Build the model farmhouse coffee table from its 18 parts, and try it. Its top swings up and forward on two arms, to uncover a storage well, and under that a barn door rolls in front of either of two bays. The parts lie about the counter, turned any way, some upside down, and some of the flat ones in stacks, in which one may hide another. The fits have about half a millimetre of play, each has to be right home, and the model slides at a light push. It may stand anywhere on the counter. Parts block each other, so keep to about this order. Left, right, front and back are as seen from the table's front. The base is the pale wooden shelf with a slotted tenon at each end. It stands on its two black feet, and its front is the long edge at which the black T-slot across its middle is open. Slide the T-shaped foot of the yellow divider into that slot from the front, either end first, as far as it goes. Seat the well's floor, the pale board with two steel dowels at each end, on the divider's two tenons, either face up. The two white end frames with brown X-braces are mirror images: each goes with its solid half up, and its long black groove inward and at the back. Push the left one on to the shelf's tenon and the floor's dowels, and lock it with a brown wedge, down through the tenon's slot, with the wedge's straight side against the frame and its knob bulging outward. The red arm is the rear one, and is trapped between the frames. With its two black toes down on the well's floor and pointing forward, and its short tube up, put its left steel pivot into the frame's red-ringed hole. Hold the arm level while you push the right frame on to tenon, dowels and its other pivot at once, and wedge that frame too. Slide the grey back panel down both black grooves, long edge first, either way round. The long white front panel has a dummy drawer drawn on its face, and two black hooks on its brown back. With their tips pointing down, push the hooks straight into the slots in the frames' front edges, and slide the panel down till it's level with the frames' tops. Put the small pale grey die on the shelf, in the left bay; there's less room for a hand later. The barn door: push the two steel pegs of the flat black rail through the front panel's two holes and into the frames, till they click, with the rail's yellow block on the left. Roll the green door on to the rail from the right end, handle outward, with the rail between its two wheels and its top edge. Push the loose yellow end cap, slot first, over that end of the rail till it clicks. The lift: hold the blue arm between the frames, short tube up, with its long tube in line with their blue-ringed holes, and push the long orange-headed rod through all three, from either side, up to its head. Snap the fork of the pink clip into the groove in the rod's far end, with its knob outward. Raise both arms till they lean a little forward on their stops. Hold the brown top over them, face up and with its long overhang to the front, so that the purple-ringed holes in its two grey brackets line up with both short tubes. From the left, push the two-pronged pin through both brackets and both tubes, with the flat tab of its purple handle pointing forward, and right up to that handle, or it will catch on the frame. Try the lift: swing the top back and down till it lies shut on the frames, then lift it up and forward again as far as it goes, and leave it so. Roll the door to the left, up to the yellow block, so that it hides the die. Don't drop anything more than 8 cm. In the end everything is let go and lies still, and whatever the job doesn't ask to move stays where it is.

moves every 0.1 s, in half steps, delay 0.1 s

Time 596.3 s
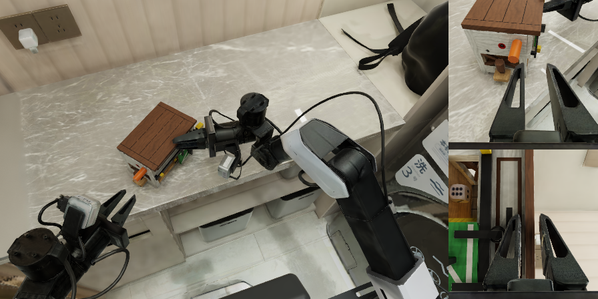C559 R468641336403499477501400500019 L449637304539526588591500459023

R503516511497504497500
R503518511496504494500
R503518511496504494500
R503516511495506496500
R503516511497506497500
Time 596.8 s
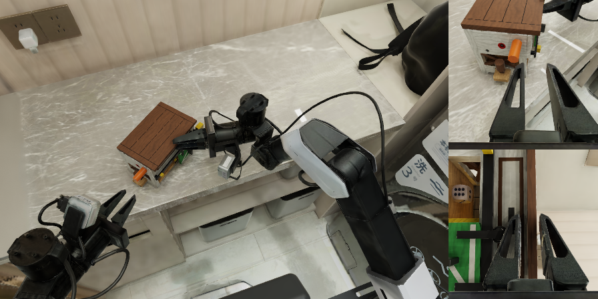C559 R468642336403499477500400500019 L449637304539526588591500459023

R501516509497504497500
R503518509495504496500
R503518511495504496500
R503516511497504497500
R503516511497506497500
R505514510495504496500
R510512509497504497500
R509514511497504497481
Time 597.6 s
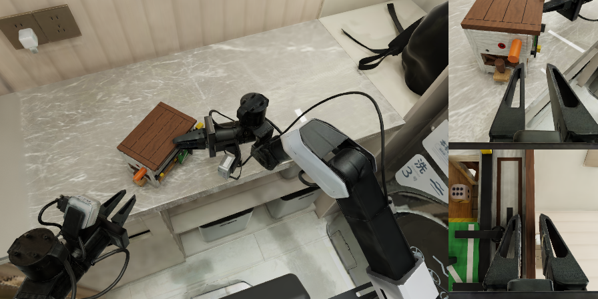C559 R468642336403499477501400500019 L449637304539526588591500459023

R506512513495504496481
R504516512495506496493
R504516512497506497493
R504516512495504496493
R504516512496504494493
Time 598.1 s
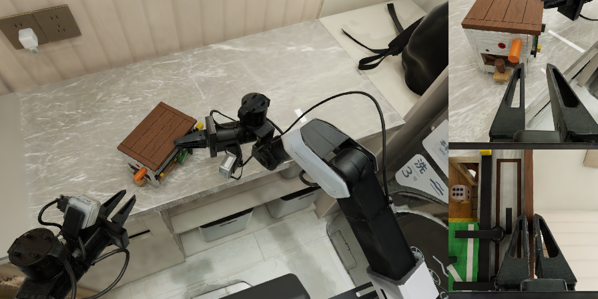C559 R469641336403499477501400500008 L449637304539526588591500459023

R504516514496506494493
R507508511493506496493
R510498509495504496493
R513492506497504497493
R515486505497504497493
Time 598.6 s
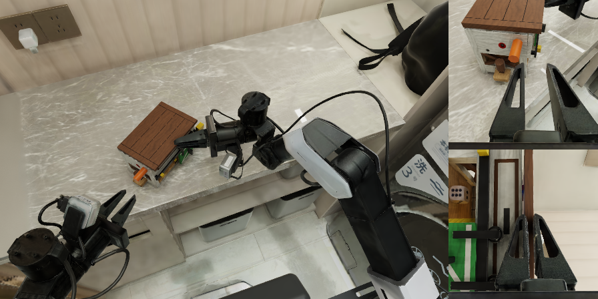C559 R469640336403500478500400501008 L449637304539526588591500459023

R520488502
R523490501
R523498501497504497493
R525502500495504496493
R525506500495506496493
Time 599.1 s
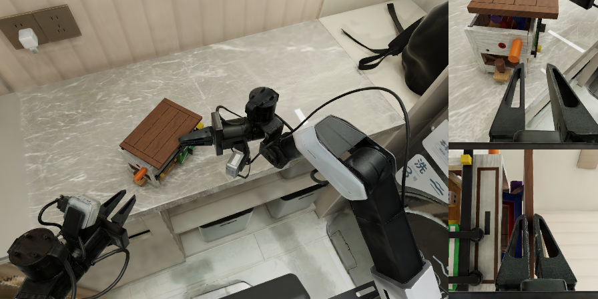C559 R473634333403500477500400500008 L449637304539526588591500459023

R523510499495506496493
R518512504495504496493
R515514505495504496493
R517516506495506496493
R515516507495506496493
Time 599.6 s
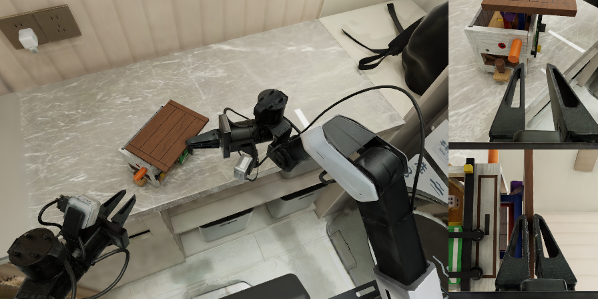C559 R477634331403499477501400500008 L449637304539526588591500459023

R513516506495504496493
R515518505495504496493
R512518508495506496514
R507516511495506496513
R503514511497506497509
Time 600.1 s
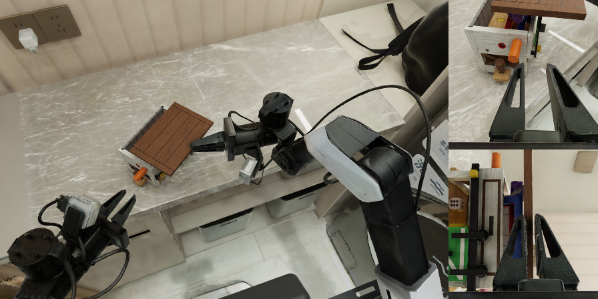C559 R479634330403500477500400500019 L449637304539526588591500459023

R503512511497504497500
R503514511495504496500
R504514514495506496500
R504514512497506497500
R503514511497504497500
R503512511495504496500
R502514513495506496500
R504514514497506497500
R503514511497504497500
R503514511495504496500
R504514514495506496500
R504514512497506497500
R503514511497506497500
R503514511495504496500
R503514511495504496500
R502514513497506497500
R504514514497506497500
R503514511495504496500
R526514517495504496500 L474490489496488501500
R551514523495506496500 L450478479491474503500
R559526532494510492500 L435464472491470501500
R553536532493514489500 L436460471491474501500
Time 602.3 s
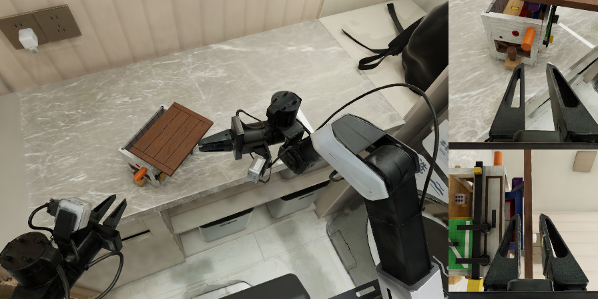C559 R486635332403500478499400500019 L442635300527533590596499471023

R538536525491512489500 L448468479495480503500
R522546522489514482481 L448466479496480501500
R510554522489520477481 L439466474494476500500
R504550520489518477494 L443470475493478502500
R499558521487518477500 L443462475495478503500
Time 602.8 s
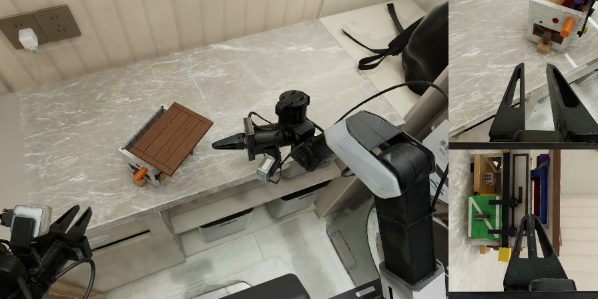C559 R491643335402512487487401506000 L428629293510541591599498490023

R496568526485522474500 L437466473493474502500
R494560517489516477500 L448468479496478501500
R487564519487516475500 L448468479493478502500
R481568525487520470500 L445472476491474503500
R486554516490514478500 L459474482495480503500
